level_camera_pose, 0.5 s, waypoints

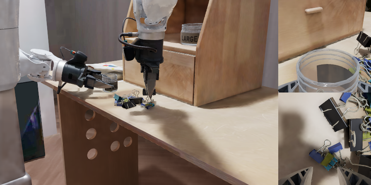R 29 278 896, -4 100 6, -17 -7 98, 27. L -103 288 1035, 96 26 -9, -9 0 -100, 50. Camera 323, 0 29 96, 100 1 0
R507570474496600506483493598027 L474572509596526491491500400050

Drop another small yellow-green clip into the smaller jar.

R509569475492599506427490568027 L474572509596526491491500400009
